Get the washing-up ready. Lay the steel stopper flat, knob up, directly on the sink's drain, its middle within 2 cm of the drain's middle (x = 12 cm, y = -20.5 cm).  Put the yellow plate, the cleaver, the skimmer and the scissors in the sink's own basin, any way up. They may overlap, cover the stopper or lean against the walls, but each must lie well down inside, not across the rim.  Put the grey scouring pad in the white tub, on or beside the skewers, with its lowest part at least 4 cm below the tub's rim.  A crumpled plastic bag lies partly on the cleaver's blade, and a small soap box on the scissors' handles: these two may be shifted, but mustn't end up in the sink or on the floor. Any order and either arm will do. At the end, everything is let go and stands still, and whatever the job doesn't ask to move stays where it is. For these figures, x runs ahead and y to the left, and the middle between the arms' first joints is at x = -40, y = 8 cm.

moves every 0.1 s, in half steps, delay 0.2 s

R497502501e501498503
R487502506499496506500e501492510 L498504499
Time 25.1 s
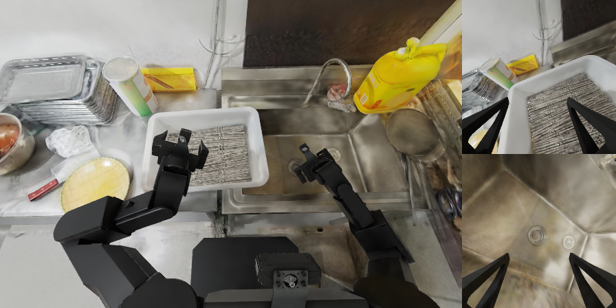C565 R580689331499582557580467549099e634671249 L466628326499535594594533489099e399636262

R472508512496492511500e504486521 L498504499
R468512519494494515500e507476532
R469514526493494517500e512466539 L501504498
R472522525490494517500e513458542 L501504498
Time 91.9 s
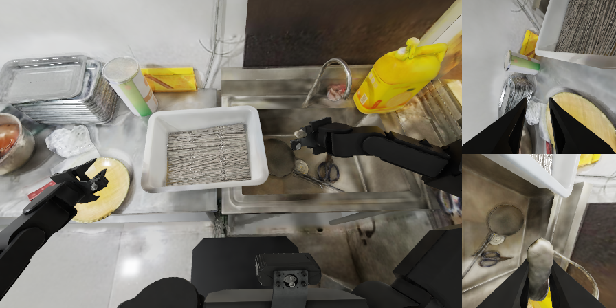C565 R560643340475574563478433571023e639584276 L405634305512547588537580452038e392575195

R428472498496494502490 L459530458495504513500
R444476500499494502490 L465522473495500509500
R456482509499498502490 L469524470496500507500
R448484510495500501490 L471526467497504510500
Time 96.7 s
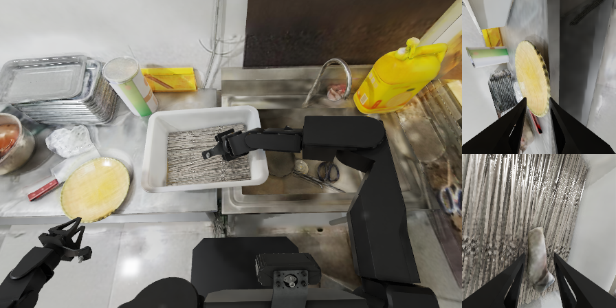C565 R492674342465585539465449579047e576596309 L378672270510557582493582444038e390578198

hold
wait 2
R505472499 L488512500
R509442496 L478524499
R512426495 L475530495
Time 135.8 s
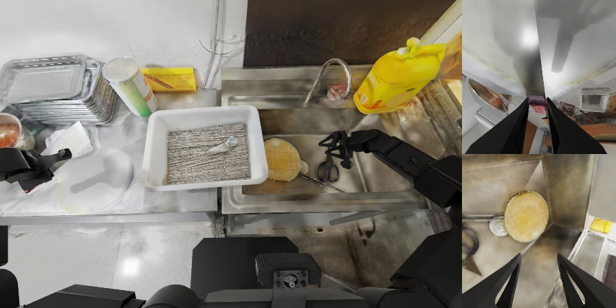C565 R596684345433572519433430527059e646606273 L352652306465591520551537422029e383597226

R470488499493504512500 L554464542513512494490
R476494498495500509500 L534474529509508496490
R479496497495500509500 L539476529509510496490
R474494497491502511500 L546474529508510493490
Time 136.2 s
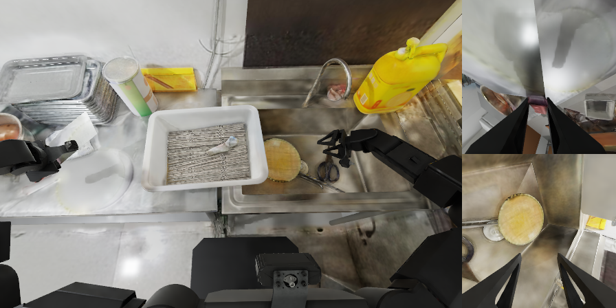C565 R593681345429568519439427532059e646606273 L360647312469591528547540421029e383597227

R472490496491504511500 L559464538511512493490
R477496496496500507500 L539474529508508498490
R472496493495498509500 L539476525509508496490
R471494495491502511500 L546474524508508493490
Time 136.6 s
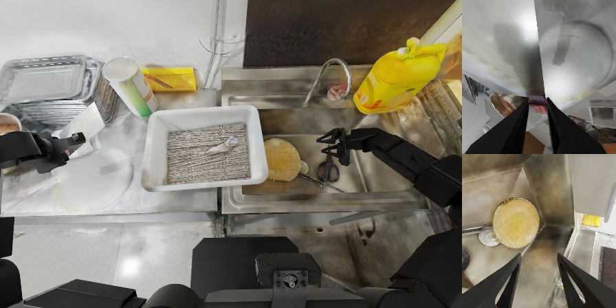C565 R591679345426564519445425536059e646605273 L369643318475591535544542421029e384596229

R465492496490502513500 L561464530511512493490
R471498495493498508500 L542474524509510496490
R471498495493498508500 L544476520507510495490
R469494494491500511500 L550474522507508492490
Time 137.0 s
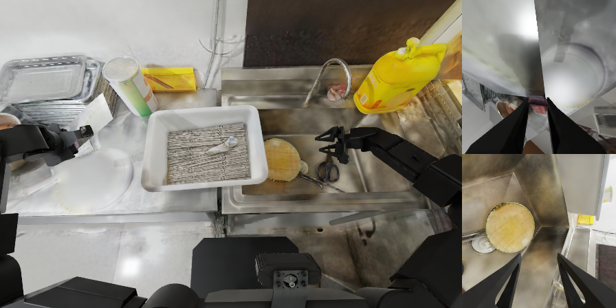C565 R588676345422560519451423540059e646605273 L379638323481589541541545421029e384595230

R465490494490500513500 L565466531509512492490
R472500493493498508500 L544474523507510495490
R470500492493498508500 L543476518507508495490
R467496493491500511500 L550474517509508492490
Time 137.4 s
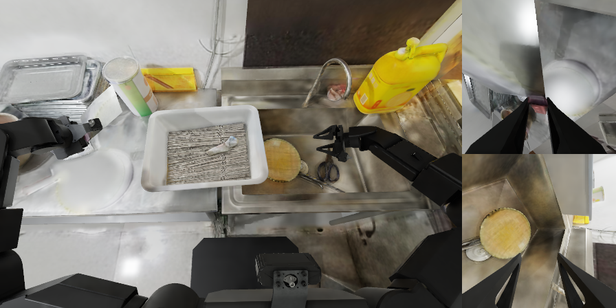C565 R585673345419555518457422545059e646605273 L389634327488588545538546420029e385595233

R464494491490500513500 L568468523509512492490
R473502491492498509500 L547476518506508494490
R474504490491498508500 L546476517506508497490
R471502490490500510500 L551474515508508491490
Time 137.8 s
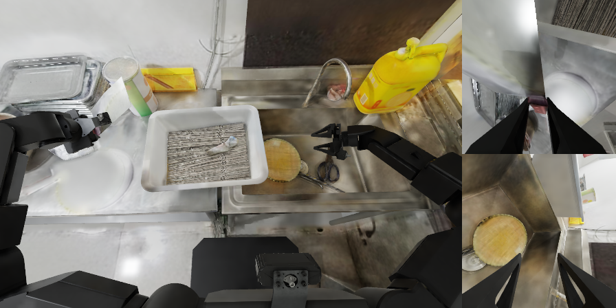C565 R581670345415550517463421548059e646605274 L399630331496587550536548420029e385594235

R467496490489500512500 L568468518509512489490
R471502490491498508500 L548476516507510495490
R472504489493496508500 L548478513507510495490
R469500489490498510500 L553476512507508492490
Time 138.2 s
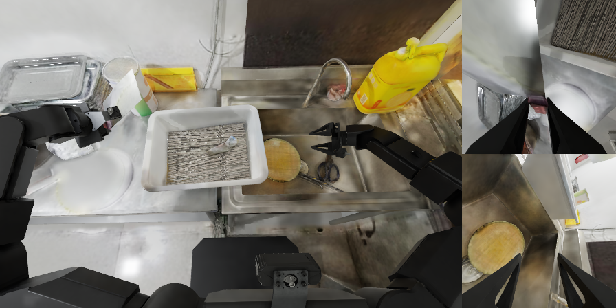C565 R578667345412545516469421553059e645606274 L409626334503585553534549420029e386593238

R468496488488500514500 L572470516507512488490
R474502490492498507500 L550478513506510494490
R475504488492496507500 L547478511506508494490
R469498489490498510500 L554476510508508491490
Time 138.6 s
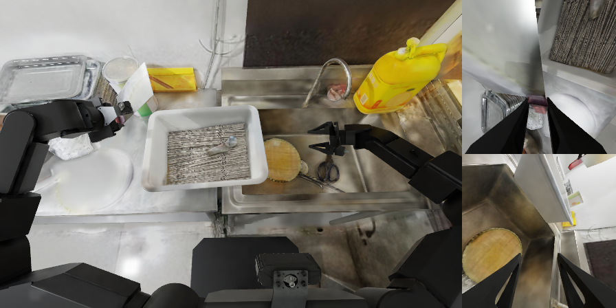C565 R575664344410540515475421556059e645606275 L420623337511583555532550419029e387592241

R467492490488498514500 L572472511507512488490
R474502490491496508500 L553480507504510493490
R475504491492498507500 L549482507506510494490
R472498489490498510500 L555478508506508490490
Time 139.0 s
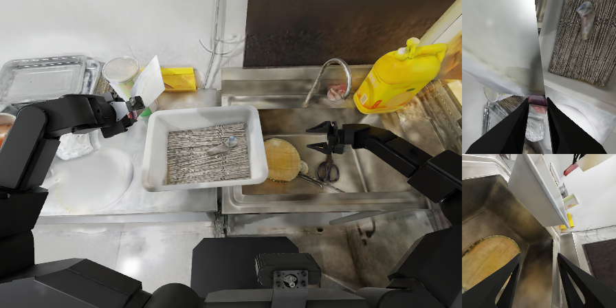C565 R571661344407535514480423560059e645606275 L431620339519580557530551419029e388591245

R469494487489498512500 L571476509507512488490
R474502490491498508500 L553484505504510493490
R475502488491496508500 L549488503502508492490
R473498487489498512500 L555486504504508489490
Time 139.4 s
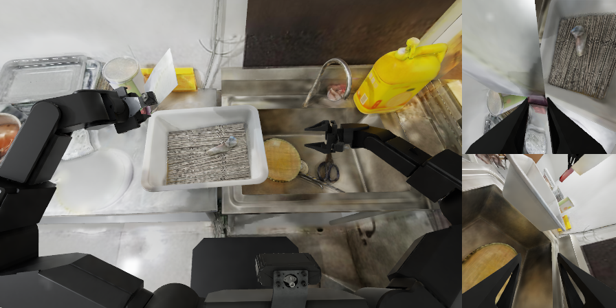C565 R569658343405529513485425564059e644606275 L442616340527577558528552419029e390590249

R469494489489498512500 L573486505502512488490
R476502489492496507500 L555494501500510493490
R476502489492496507500 L550496501501510494490
R475496488490498510500 L556494502502508488490
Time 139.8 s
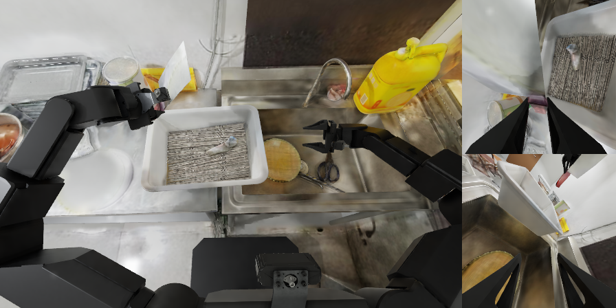C565 R566655342404524512490427568059e644606276 L453613341535573558526552419029e392589253

R470490488489496512500 L571490501502512485490
R476500489491496508500 L552502498500512493490
R475500491491496508500 L549502498500508493490
R475494488489498512500 L555498501501508487490
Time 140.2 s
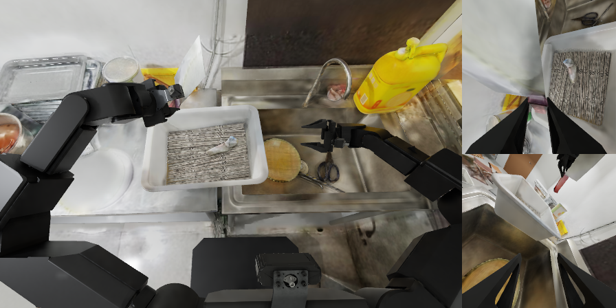C565 R563652341402519510494430571059e644606276 L465610342544569557524552418029e394588257

R470492488489496512500 L574496499499514486490
R477502487492496507500e491500511 L553504496498510492490
R478500490492496507500 L549502496499508490490
R477496487488496509500 L555500497499508486490
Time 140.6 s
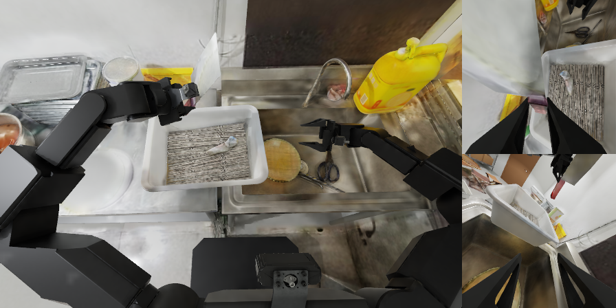C565 R561648341401512510499433575059e644606276 L476609342552565555522551417029e397588262

R473482491490496510500 L571500497499512486490
R477490492494494506500 L554504494498512492490e518494524
R477486492495494509500 L549504491496510491490e516496521
R478480494491496511500 L551502495497508489490
